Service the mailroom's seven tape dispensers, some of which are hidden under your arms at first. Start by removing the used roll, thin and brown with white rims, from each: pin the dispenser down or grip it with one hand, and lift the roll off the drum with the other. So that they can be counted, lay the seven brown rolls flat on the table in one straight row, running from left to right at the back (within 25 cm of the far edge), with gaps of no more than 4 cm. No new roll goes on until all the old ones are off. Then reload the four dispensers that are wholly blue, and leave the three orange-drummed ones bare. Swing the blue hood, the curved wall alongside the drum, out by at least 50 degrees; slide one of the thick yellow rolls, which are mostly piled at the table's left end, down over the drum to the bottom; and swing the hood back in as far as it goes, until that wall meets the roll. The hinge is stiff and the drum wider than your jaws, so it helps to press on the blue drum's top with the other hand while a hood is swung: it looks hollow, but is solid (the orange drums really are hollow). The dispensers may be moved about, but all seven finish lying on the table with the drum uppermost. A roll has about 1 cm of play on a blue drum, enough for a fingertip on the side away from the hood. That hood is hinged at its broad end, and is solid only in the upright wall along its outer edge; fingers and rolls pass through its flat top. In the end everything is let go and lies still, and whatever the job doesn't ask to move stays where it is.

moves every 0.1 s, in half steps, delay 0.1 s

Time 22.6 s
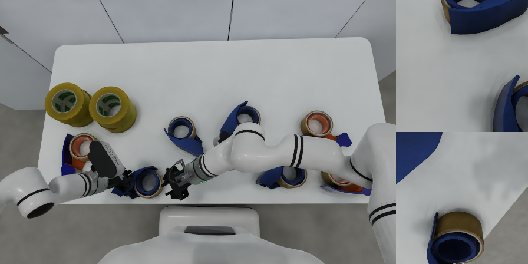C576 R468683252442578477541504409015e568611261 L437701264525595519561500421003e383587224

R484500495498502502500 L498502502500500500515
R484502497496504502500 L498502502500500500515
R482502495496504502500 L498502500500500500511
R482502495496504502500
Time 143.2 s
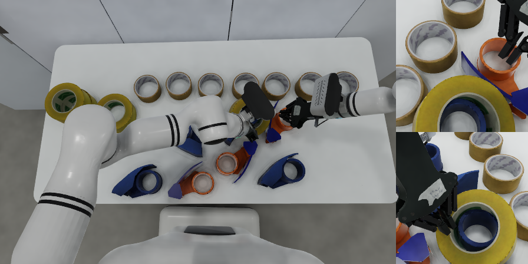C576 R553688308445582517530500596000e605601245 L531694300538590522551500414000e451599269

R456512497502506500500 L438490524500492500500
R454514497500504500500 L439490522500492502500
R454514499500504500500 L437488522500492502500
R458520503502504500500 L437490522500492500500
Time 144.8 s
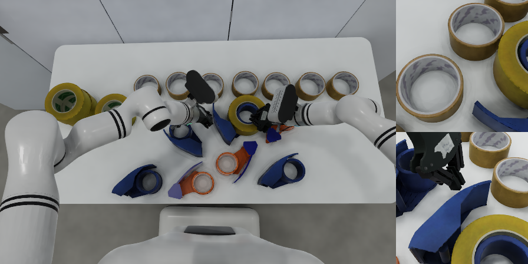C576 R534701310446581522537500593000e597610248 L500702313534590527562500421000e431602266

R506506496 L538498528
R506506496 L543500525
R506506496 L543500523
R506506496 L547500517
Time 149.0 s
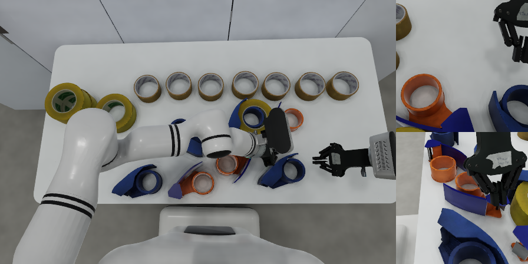C576 R574687272434575504506500600000e617601223 L548688279555583506512499401000e452602267

R525496480498496502500 L524496467500512498500
R519496485 L519496477500508498500
R510496493 L513498487
R508496493500498502500 L511498489
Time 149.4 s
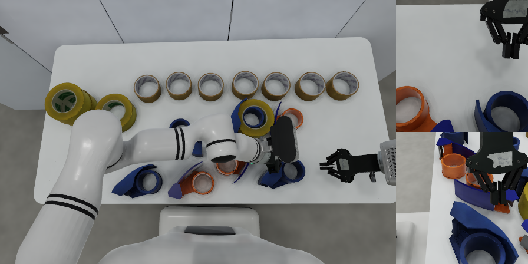C576 R578687268434575502503500600000e617601223 L552688274556583502505500400000e454602267

R510498493 L513498487500504498500
R510498493500498502500 L513498483500506498500
R509498491 L513498485500504498500
R508498493502498502500 L513496487500504498500
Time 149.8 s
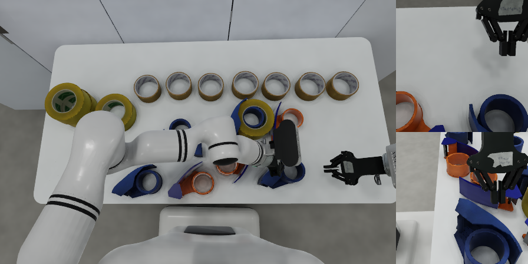C576 R581686266433574501501500600000e617601223 L553688272557582501502500400000e455603267

R506498492 L511498489e510490503
R502498496 L508498493e508488502
hold
L502498504
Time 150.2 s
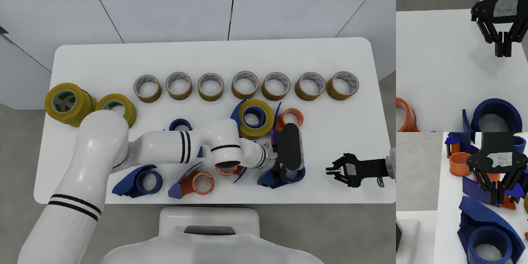C576 R582687265433574501501500600000e617601223 L555688270557582500500499400000e457602267

hold
hold
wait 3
R488506501 L504506500
R474514502 L506512500
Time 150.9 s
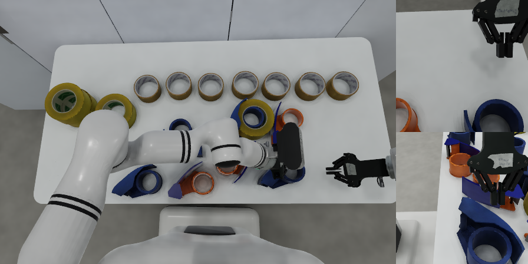C576 R581686265432574501501499600000e617601223 L555688270557582500501500400000e457602267

R460524502 L508518496
R452528499 L512522495
R448532499 L512526495500502500500
R448536499 L510528495
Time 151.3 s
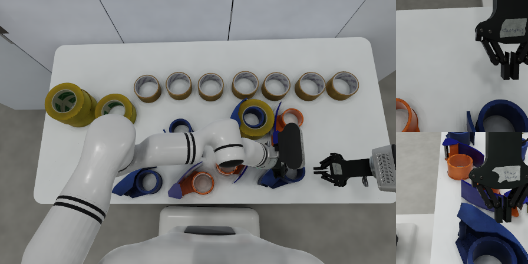C576 R573691265432574501501499600000e616604221 L557691271557582501500500400000e459604265

R456536499 L504528494
R464534498 L502526494
R476530499 L502522494e510502497
R480528499 L500520494e510500497
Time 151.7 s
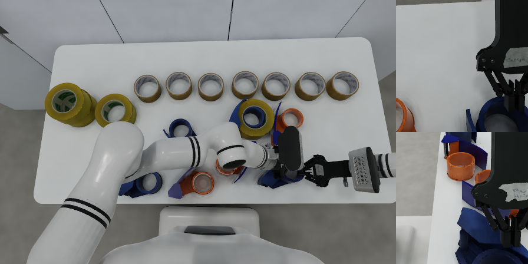C576 R565697265432573501501499600000e614608221 L558697271557582500500500400000e461607263

R494526496 L500520498
R504524492 L502520496
R508516494 L492514502
R504506494 L481506509
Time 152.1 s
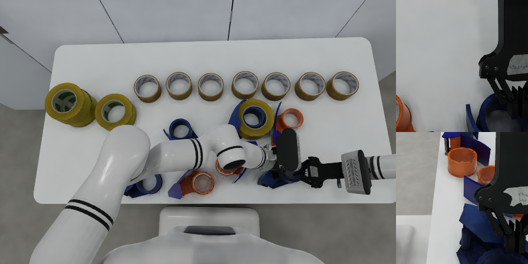C576 R564701265432573501500499600000e612611221 L557700271557582500500501400000e462608262

R504506496 L467500512
R504506496 L461500508
R504506496 L458502503
R504506496 L456502499
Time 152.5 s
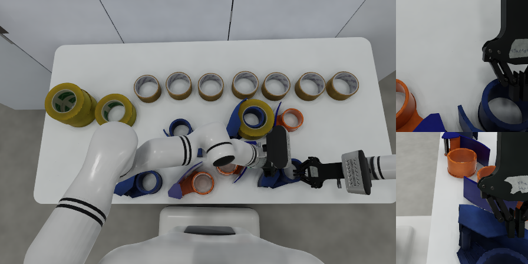C576 R564701265432573501501499600000e612611221 L551701272557582500500500400000e456608264

R504506496 L456500495
R504506496 L456500491
R504506496 L463502490
R504506496 L467502486
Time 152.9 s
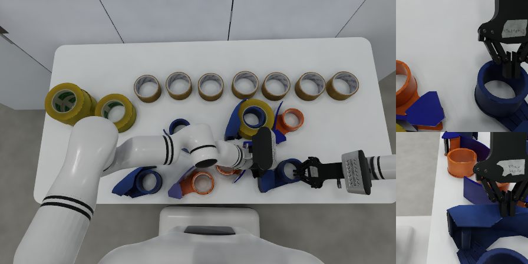C576 R564701265432573501501499600000e612611221 L543700271557582500500500400000e449607266

R508486496 L487490491e476508497
R512468499 L504478498e490506497
R514444505 L504452500
R512432507 L490434495
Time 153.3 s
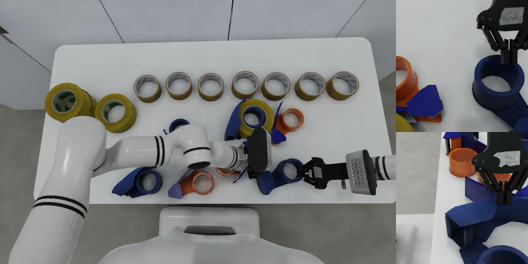C576 R566697264433574501501500600000e614608220 L541697270557582500500500400000e444607266

R506458504 L490454501
R498486502 L496484504
R496496502 L500500498
R498496502
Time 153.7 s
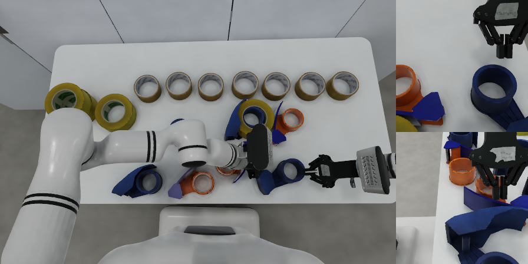C576 R567691264433574501500499600000e617604219 L539690270557582500500500400000e442602268

R498496502
R498496502
R498496502
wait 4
L484500507500494498540
L467500514500488498540
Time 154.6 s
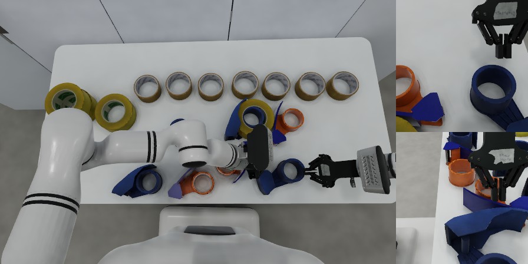C576 R567690265432574501501499600000e617604219 L539690270558582500501500400004e441603268

L445504523500484500538
L436504524500482500518
L430506526502480500505
L430506526502478500500e430524468
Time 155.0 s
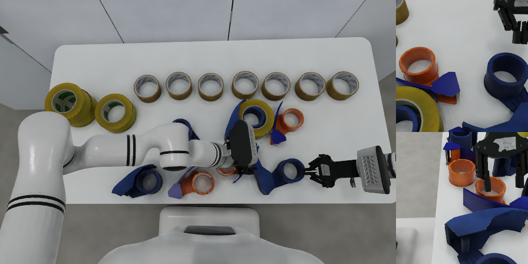C576 R567690265432574501501499600000e617604219 L529690275558581508513501401046e431604265

L430504526500478500500e432526462
L430504526498476498500
L428506526500476498500
L428506526500478500500
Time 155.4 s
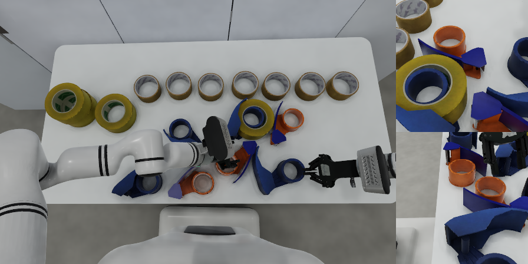C576 R567690265432574501501499600000e617604219 L516691281556581518528501404046e418608259

L430504524500478500500
L430504528502478500500
L430506526500478498500
L430504526500476498500
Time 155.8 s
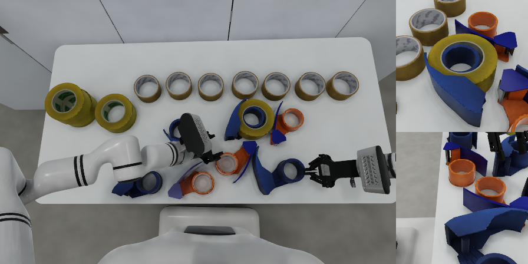C576 R567690265432574501501499600000e617604219 L503692286554580527543502410046e408609251

L428504526500476500500e459512447
L430504524500478500500e465512448
L428506524500476498500
L430506524500478498500
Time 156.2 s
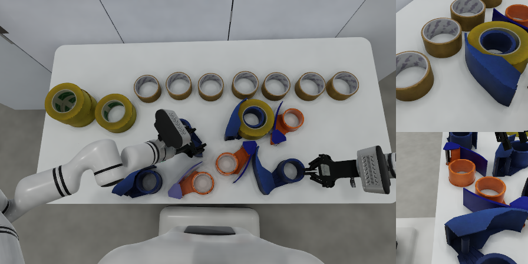C576 R567690265432574501501499600000e617604219 L489692292549579536557502418046e401611242

L430504524500478498500
L430504526500478500500
L428506526500478500500
L430504528502478500500e485506457
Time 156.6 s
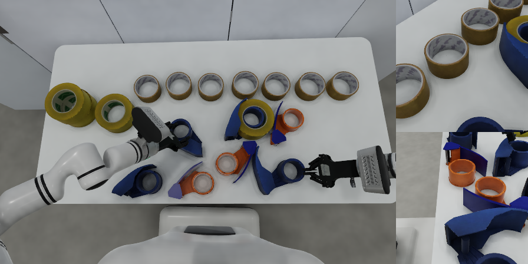C576 R567690265432574501501499600000e617604219 L476693297544579543569501428046e396610234

L426504528502476500500e487510455
L429506522500476498500
L431506522500476498500
L428506526500476500500
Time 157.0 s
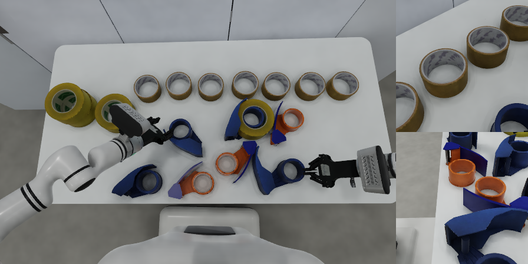C576 R567690265432574501501499600000e617604219 L462693303537578551580501440046e393611227

L430506526500478500500
L430504526500478500500
L428504526500478500500e500508474
L434504524500480500500e502512474
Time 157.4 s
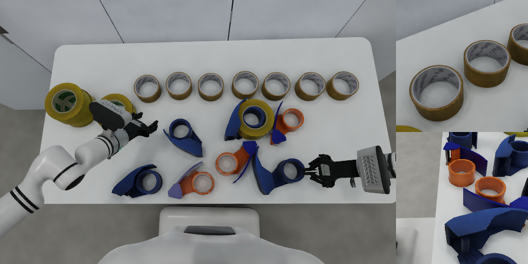C576 R567690265432574501501499600000e617604219 L449693309529577556588501453046e392611223

L457506511500484498500
L467504508500488498500
L467504510500488498500
L465502512500490500500
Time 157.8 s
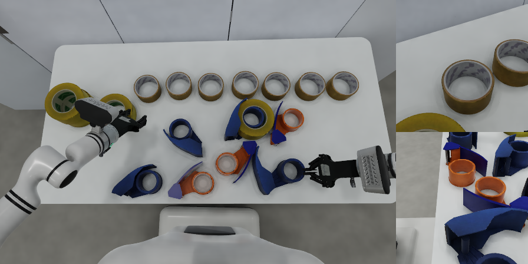C576 R567690265432574501501499600000e617604219 L440694312524577559593500463046e392612220

L471502508500492500500
L482502505
L484502505500494500500
L482502505
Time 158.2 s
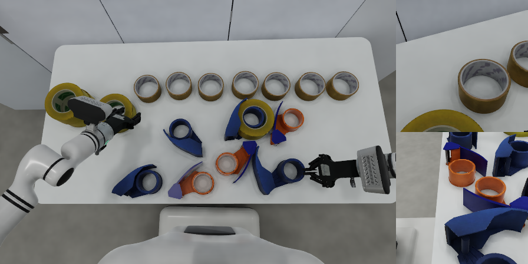C576 R567690265432574501501499600000e617604219 L435694314521577561595500467046e392612219

L482502503500494500500
L484502505
L486502503500496500500
L486502503500496500500
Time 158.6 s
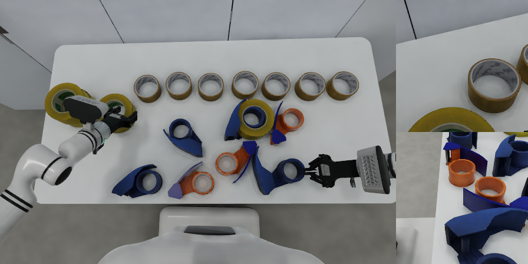C576 R567690265432574501501499600000e617604219 L432694315519577561596500471046e392612219

L490500503
L494500500
hold
hold
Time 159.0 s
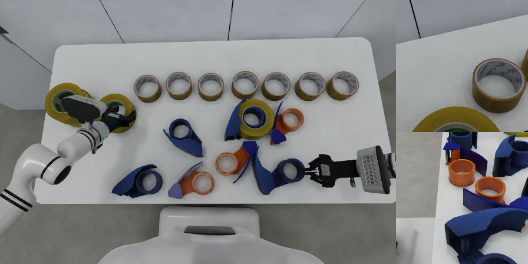C576 R567690265432574501501499600000e617604219 L431694315518577562596500472046e392613219

L498512500
L498522498
L500530496
L502526498
L500518498
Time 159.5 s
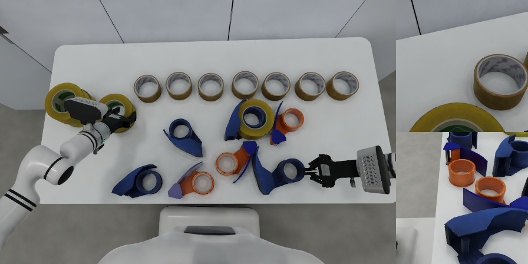C576 R567690265432574501501499600000e617604219 L431698315518577562596500473046e393614219

L502514498
L502516498
L502514498
L502514500
